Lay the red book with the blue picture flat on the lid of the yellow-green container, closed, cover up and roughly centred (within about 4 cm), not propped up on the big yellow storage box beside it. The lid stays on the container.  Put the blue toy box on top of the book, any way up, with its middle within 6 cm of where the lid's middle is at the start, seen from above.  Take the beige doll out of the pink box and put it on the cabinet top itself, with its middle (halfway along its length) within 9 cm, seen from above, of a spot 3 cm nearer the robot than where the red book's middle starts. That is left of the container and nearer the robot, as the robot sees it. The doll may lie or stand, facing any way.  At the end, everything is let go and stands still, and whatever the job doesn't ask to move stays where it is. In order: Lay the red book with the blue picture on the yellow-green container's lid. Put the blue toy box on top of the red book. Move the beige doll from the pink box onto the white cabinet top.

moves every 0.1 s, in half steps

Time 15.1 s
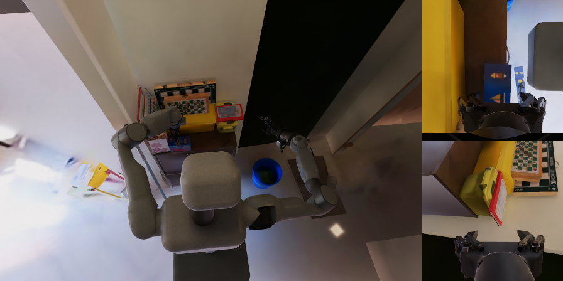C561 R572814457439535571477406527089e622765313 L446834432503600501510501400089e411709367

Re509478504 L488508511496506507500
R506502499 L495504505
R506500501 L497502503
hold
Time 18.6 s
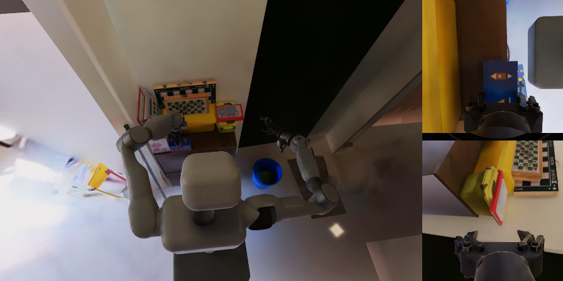C561 R572815457439535571477407527089e622763313 L446843432505600502509501400058e409718368

L544414494514488472490
L557416497515488468490
L562422500517488467490
L563424503517488467490
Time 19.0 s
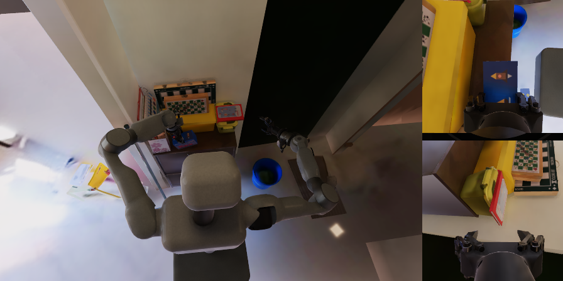C561 R572815457439535571477407527089e622763313 L454829432523597513519509402058e395712360

L567426504516488465490
L565428507517488467490
L562436510515490470490
L562442512514492472490e477500481
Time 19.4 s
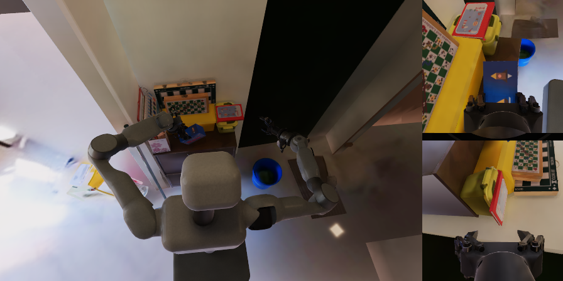C561 R572815457439535571477407527089e622763313 L466816434542587527530514406058e384712353

L559450515512490472490e483502488
L557452515512490474490
L559454521514490474490
L562458520514490472490
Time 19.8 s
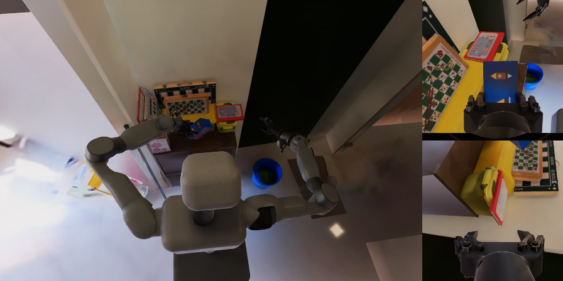C561 R572815457439535571477407527089e622763313 L479805438556573540542517411058e381715352

L563462522512490472490
L563466524512490472490
L564468528514490472490
L565474530512490474490
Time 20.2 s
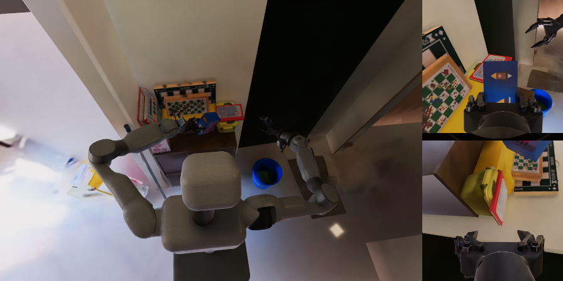C561 R572815457439535571477407527089e622763313 L491799444565557551552516416058e381723353

L565478532512490474490e513560513
L564478536514490472490e516568515
L559482539512490472490
L559482541512490472490
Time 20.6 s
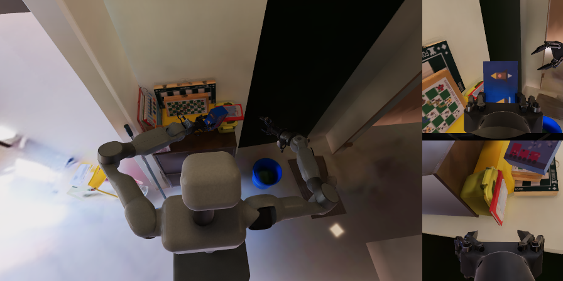C561 R572815457439535571477407527089e622763313 L503796450569541559560513421058e385733356

L556482546514488472490
L554490547512488474490
L549496550512488474490e547574515
L543498558514488472490e552580512
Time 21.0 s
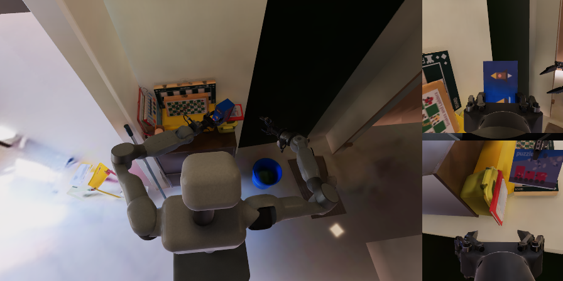C561 R572815457439535571477407527089e622763313 L516794460571519568568507427058e395747360

L526512564512486472490
L513520565513488476490
L501514545509492486490
L496518536504494493490
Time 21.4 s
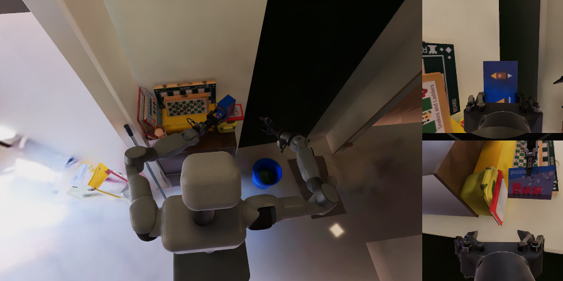C561 R572815457439535571477407527089e622763313 L519798469568505573573502432058e405759362

L500512535504496493490
L505516528504496493490
L500514525502496493490e526530496
L498508519
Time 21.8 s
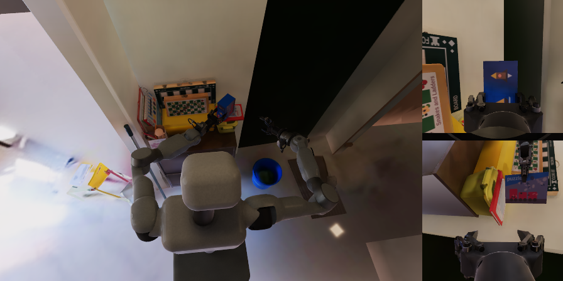C561 R572815457439535571477407527089e622763313 L520802474567501575575500433058e411764362

L497504515
L499504513
L502506510
L502506508
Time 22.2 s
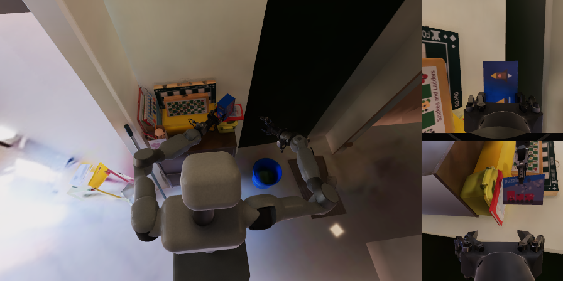C561 R572815457439535571477407527089e622763313 L520804476566500575575500434058e413766362

L500506508
L502502508
L499498506
L499496504
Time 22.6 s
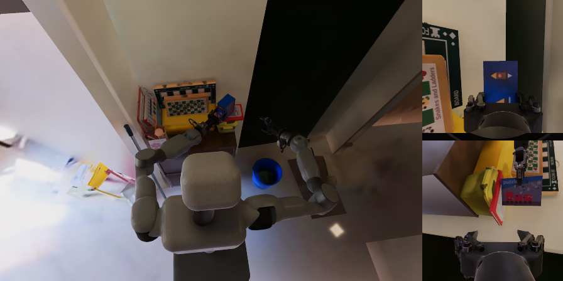C561 R572815457439535571477407527089e622763313 L520806476566500575575500434058e415766362

L499496502
L499496502
L499496502
L499496502
L499496502
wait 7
L500500500502500500531
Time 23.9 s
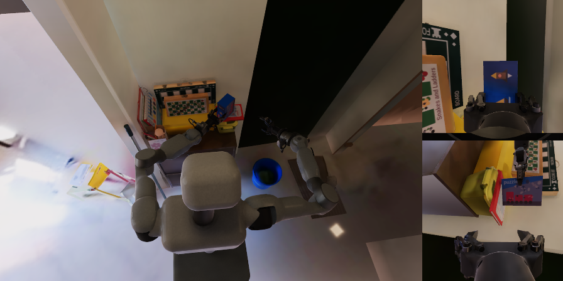C561 R572815457439535571477407527089e622763313 L520805477566499575575500434060e415766362

L500500500502500500531
L501502498500500500527
L501504498498500500510
L501506498
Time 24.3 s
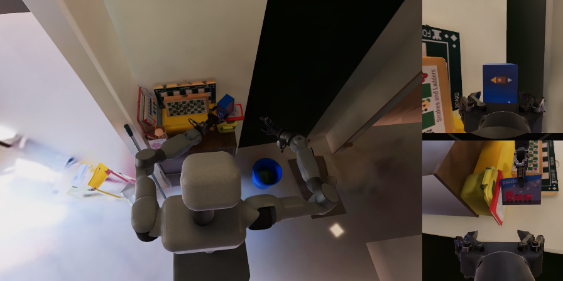C561 R572815457439535571477407527089e622763313 L520804477566499575575500434088e415766362

L500506498
L500506498
L500506498
L500506498
L500506498
L500506498
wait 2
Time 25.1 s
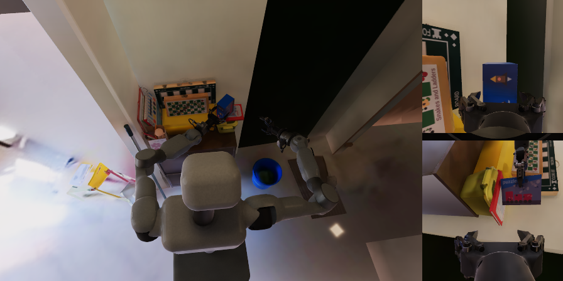C561 R572815457439535571477407527089e622763313 L520805477566499575575499434088e414766361

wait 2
L480500478
L463500456
L456500445
L463496441
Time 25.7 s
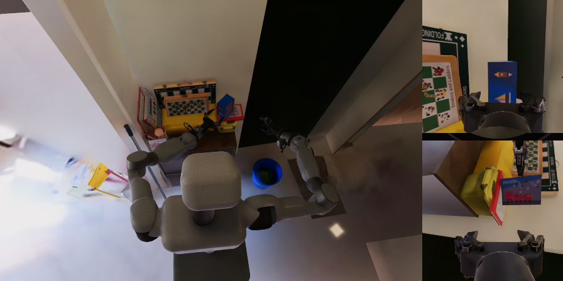C561 R572815457439535571477407527089e622763313 L513806470565500576576500435088e405766359

L460494444495494497483
L452494448490486494483e436510458
L456492447488486493488e440514455
L453488452487486491500
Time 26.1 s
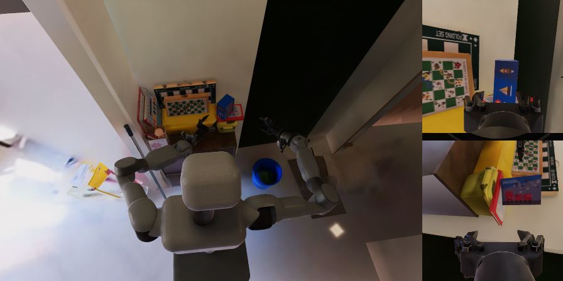C561 R572815457439535571477407527089e622763313 L500806459557503582582493443072e391766350

L449484459488486493500
L447488459488484493500
L447488459488484493500
L449488459488486493500e458506455
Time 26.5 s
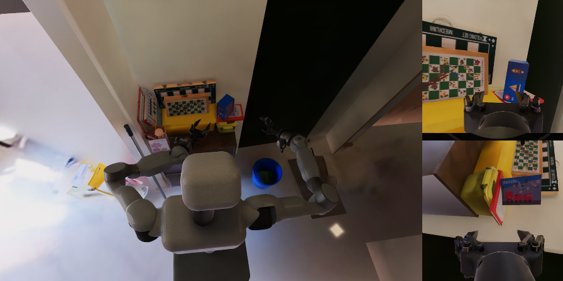C561 R572815457439535571477407527089e622763313 L488804452547509588588485455072e381765342

L447486461488484493500e460508452
L446488462488482493500
L447488461488484493500
L446488462488484493500
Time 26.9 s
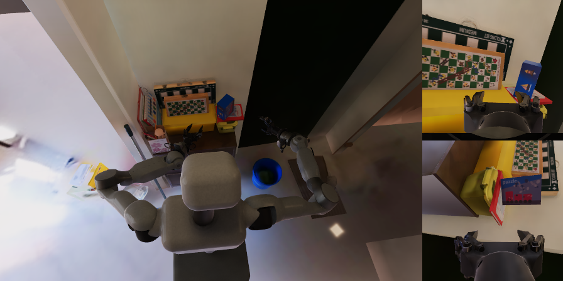C561 R572815457439535571477407527089e622763313 L475803445535516592592477469072e373765333

L444490462488484493500
L446490462488486493500e468498452
L446490462488484493500e472500451
L444490462488482493500
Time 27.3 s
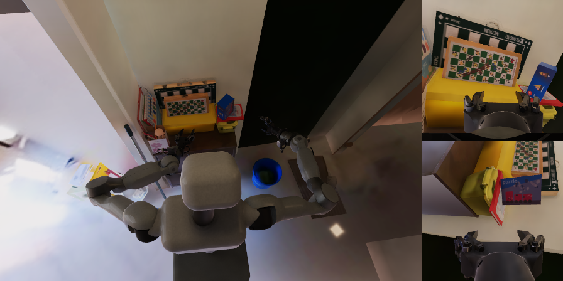C561 R572815457439535571477407527089e622763313 L462803437524524594594470483072e367763324

L446490464490484492500
L443490466490484492500
L440492471488484493500
L438490474488484495500
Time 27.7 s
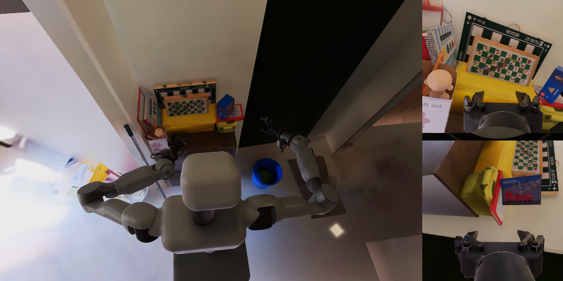C561 R572815457439535571477407527089e622763313 L449802430514532594594465498072e361760316

L433492479488484495500
L434494483488484493500e482490459
L431494488490482494500e484492461
L432496490490482494500
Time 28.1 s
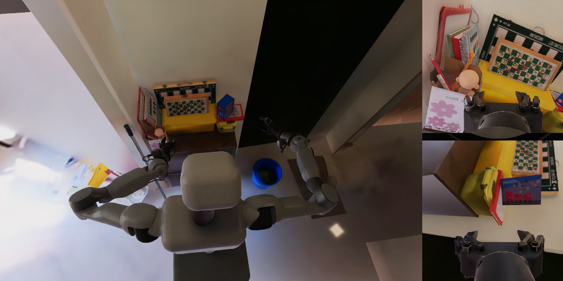C561 R572815457439535571477407527089e622763313 L434803427504540592591462513072e357756309

L460496497495490495500
L466494502495492497500
L459498502493490496500
L453492503495488497500
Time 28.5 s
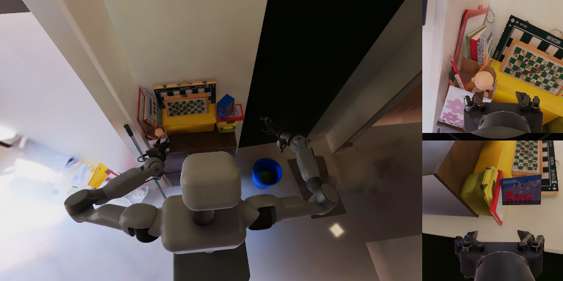C561 R572815457439535571477407527089e622763313 L426803426498545589589460522072e356754305

L472492505498492499500
L479494505498494499500
L477496506
L473496507498494499500
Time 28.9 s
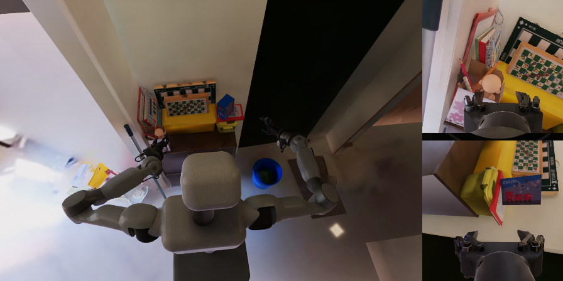C561 R572815457439535571477407527089e622763313 L421804426495547588588460526072e355752304

L479496505
L483494506500496500500
L483496506500496498500
L483496506
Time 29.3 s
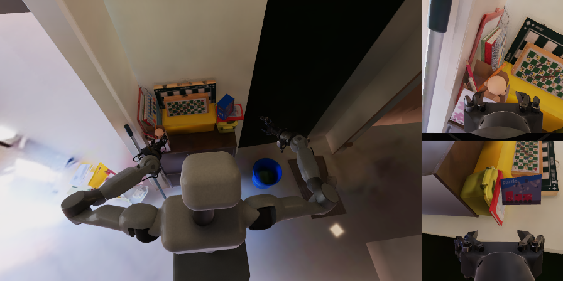C561 R572815457439535571477407527089e622763313 L418804426494549587587459529072e355751303

L481494507500496500500
L487494505
L495492505
L499494504
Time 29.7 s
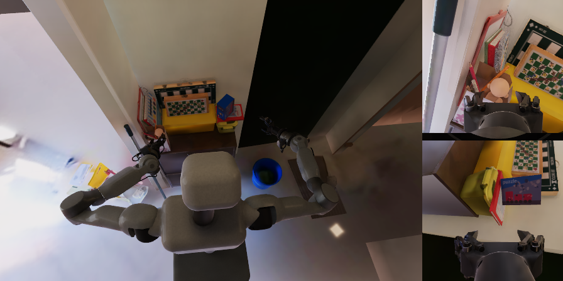C561 R572815457439535571477407527089e622763313 L416804426492549587586460531072e355751303

L499496504
L499496504
L499496504
L499494504
L499496504
L499496502
L499496502
L500496502
L500496502
L500496502
L500496502
L497506521
L496514536
L494518536
L494510520
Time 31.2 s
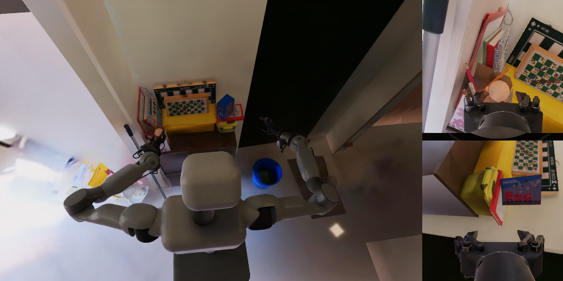C561 R572815457439535571477407527089e622763313 L416806432492549587586459531072e356753306

L495510515
L496510519
L498512519
L497510515
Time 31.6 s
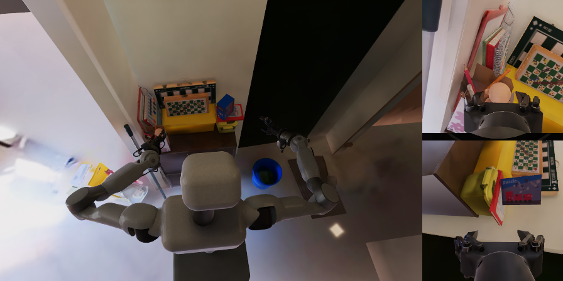C561 R572815457439535571477407527089e622763313 L415808435492549587586459531072e357755308

L499510513
L497508513
L499510513
L498508511
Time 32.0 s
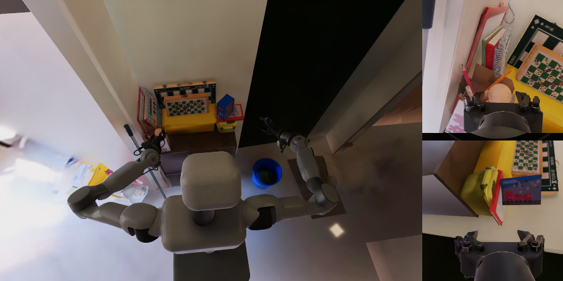C561 R572815457439535571477407527089e622763313 L415809437492549587586459531072e357756310

L499506504498500500460
L499502502500500500460
L500502500500500500460
L500502500500500500460
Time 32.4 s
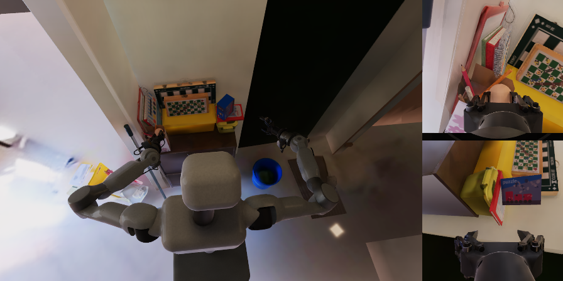C561 R572815457439535571477407527089e622763313 L415809438492549587586459531040e358756310

L500502500500500500460
L500502500500500500461
L500502500500500500461
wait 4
L502458493
L505414486
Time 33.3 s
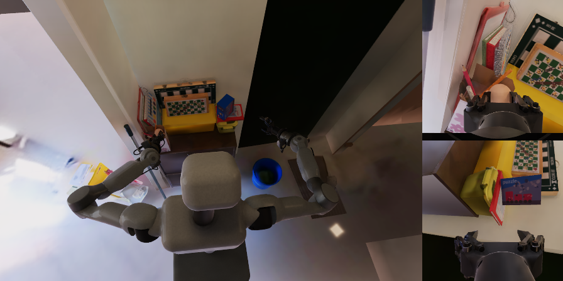C561 R572815457439535571477407527089e622763313 L415806436492551586586460532039e357754310

L505380497
L505382503
L503388505
L501388506e499492506
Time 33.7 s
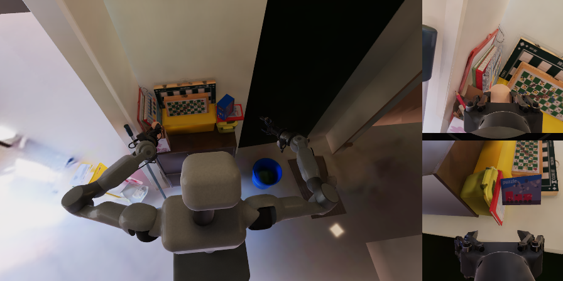C561 R572815457439535571477407527089e622763313 L415787436492550586586460532039e356749309

L501386506e502496508
L503388505
L503388505
L501386506
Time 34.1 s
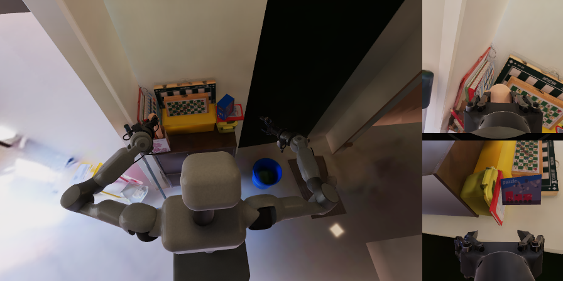C561 R572815457439535571477407527089e622763313 L415764437492550586586460532039e356747313

L503396505
L507406504504502499490
L529436501
L548458501502504500490
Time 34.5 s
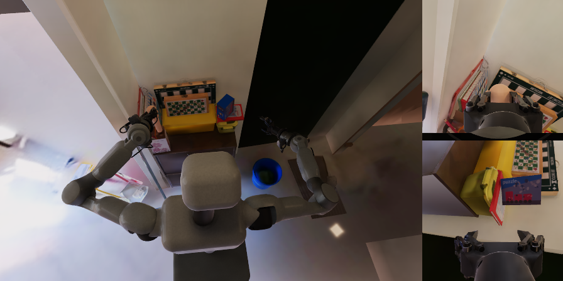C561 R572815457439535571477407527089e622763313 L419750437493550587586459530039e358745319

L569488498500506500490
L569502498500506500490
L570522500500506500490
L563528503
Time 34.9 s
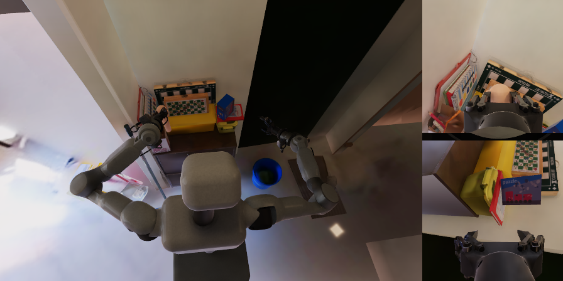C561 R572815457439535571477407527089e622763313 L431750438496549587587459528039e362746328

L563542503500506500490
L561546504500506500490e516504525
L553550506500504500490e516502525
L553546508500506502490
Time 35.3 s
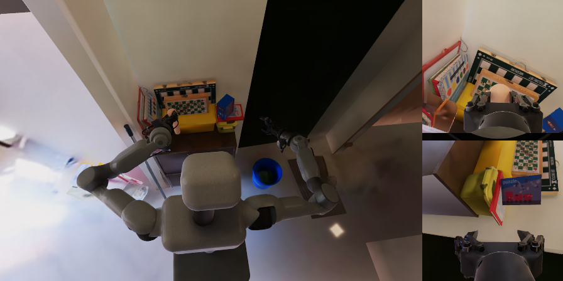C561 R572815457439535571477407527089e622763313 L445760439499549587588459524039e367749334

L548550511
L550554511498504500490
L549554509498506500490
L547552509
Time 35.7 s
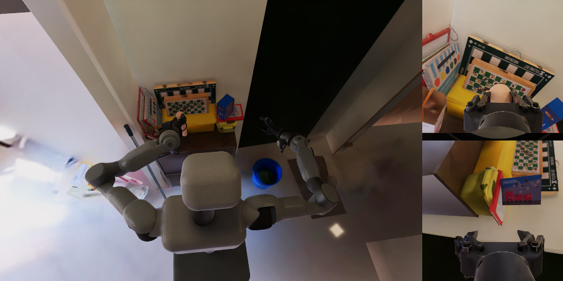C561 R572815457439535571477407527089e622763313 L454769441501549587589459522039e372753339

L548552511500504500490
L550552511e526514523
L547552509498504500490e528514522
L552550510
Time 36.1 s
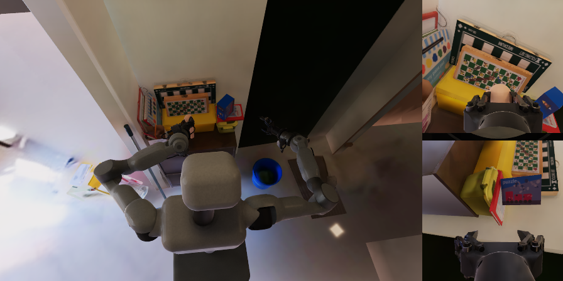C561 R572815457439535571477407527089e622763313 L465781443504549587589460519039e379757344

L550548511500504500490
L552550510
L548550511500504500490
L550550511
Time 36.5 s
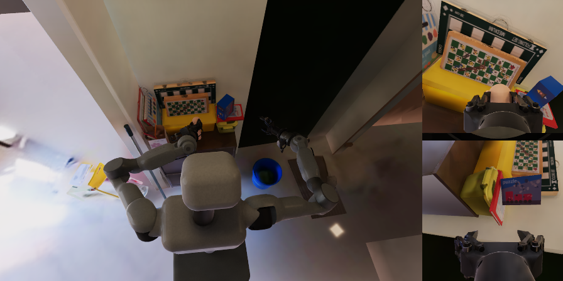C561 R572815457439535571477407527089e622763313 L476791446506549587590459516039e386762349

L541556509498504500490
L539554507
L518536506
L513532503500502500490
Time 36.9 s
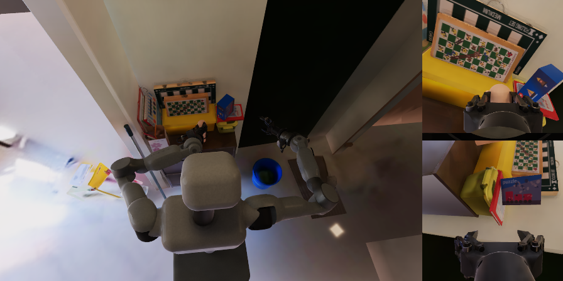C561 R572815457439535571477407527089e622763313 L483800447508549587590459514039e391766350

L509530504
L511536502
L509526502500502500490
L506518501
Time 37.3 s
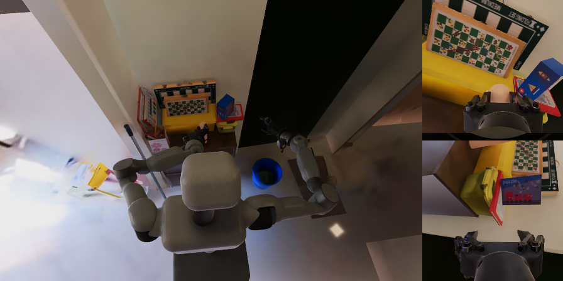C561 R572815457439535571477407527089e622763313 L485806447509549587590460513039e393768350

L502514501
L502514501
L500514500e500514492
L500514500500502500490e500516490
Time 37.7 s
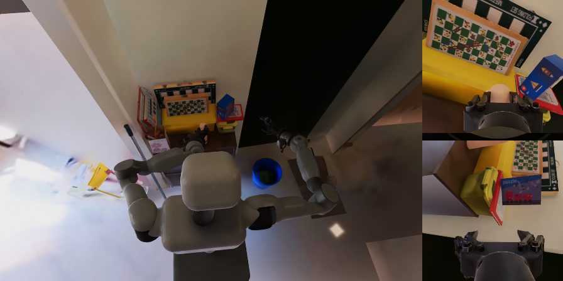C561 R572815457439535571477407527089e622763313 L485809447510549586591460513039e393770349

L502512501
L499504502
L498504500
L498504500
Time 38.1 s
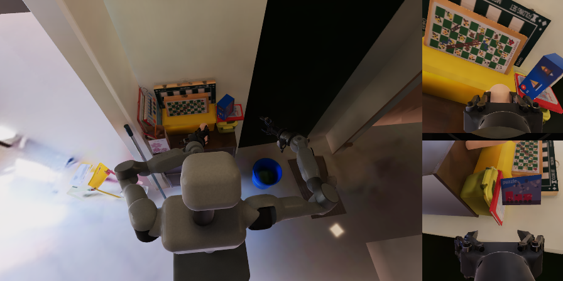C561 R572815457439535571477407527089e622763313 L486810448510549587591459512039e393771349

L498504500
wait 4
L498502499498500500539
L498502499498500500539
L500500500500500500534
L500494502502500500516
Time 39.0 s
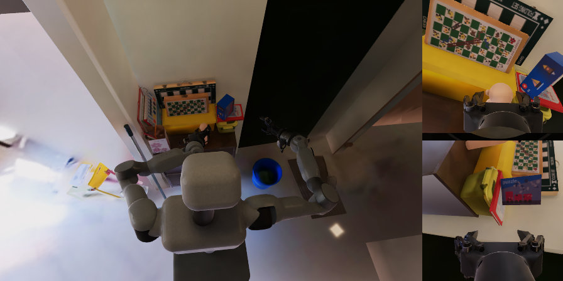C561 R572815457439535571477407527089e622763313 L485811447510550586591460513073e393771349

L500494502
L500494502
L500494502
L500496500
L498482476
L497468451
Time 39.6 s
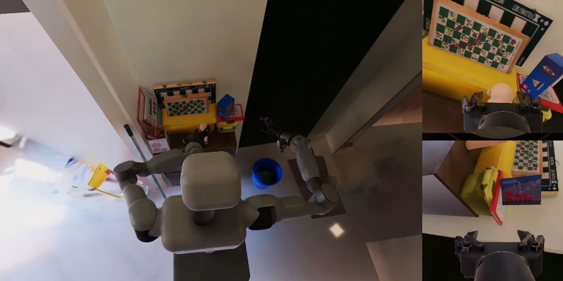C561 R572815457439535571477407527089e622763313 L484810446509549586591460513077e392771348

L500460438
L500458438
L498458441
L498458441
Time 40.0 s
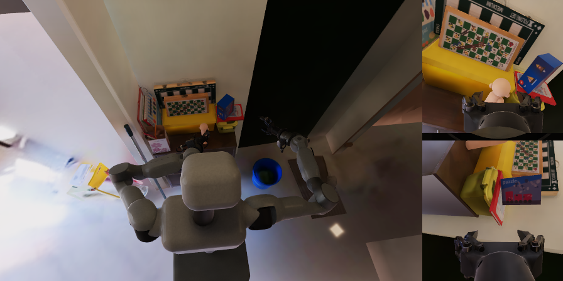C561 R572815457439535571477407527089e622763313 L483803432509550586591460513077e387770345

L502472465
L505484488
L500492500
L500494502
L499494502
L499494502
L499494502
L500494502
L500494502
L500496502
L500496502
L500496502
L500496502
L500496502
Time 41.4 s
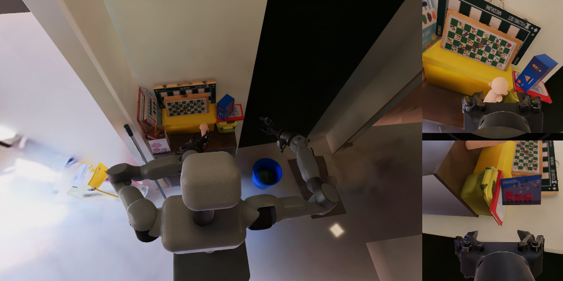C561 R572815457439535571477407527089e622763313 L483800429510549586591460512077e386769345

hold
hold
hold
hold
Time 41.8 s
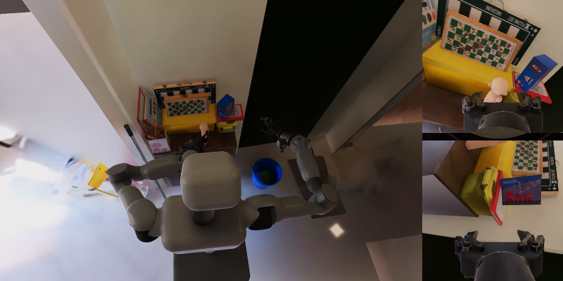C561 R572815457439535571477407527089e622763313 L483800429510549586591459512077e386769345

hold
hold
hold
hold
